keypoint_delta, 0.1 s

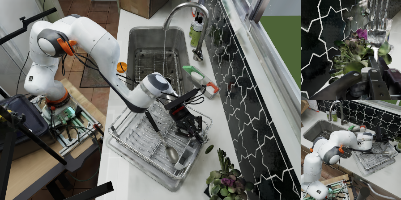R 190 699 290, 52 11 -84, -85 11 -51, 6. Camera 1127, 0 82 57, 100 0 0

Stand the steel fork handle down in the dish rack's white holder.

R493518502493501497503500503
